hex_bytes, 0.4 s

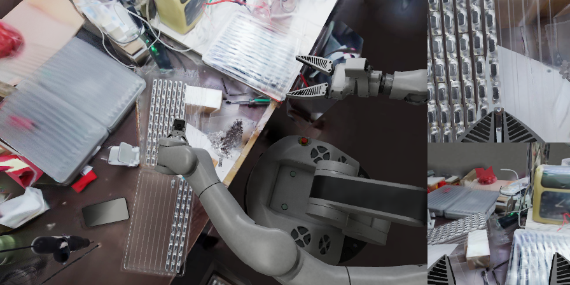R 242 926 420, -90 36 26, 29 4 96, 118. L -126 1101 234, -5 96 26, 98 9 -15, 7. Camera 1153, 0 97 22, 100 0 0

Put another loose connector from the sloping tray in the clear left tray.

8008008008008008000398037EF76F8037F77FFFFF
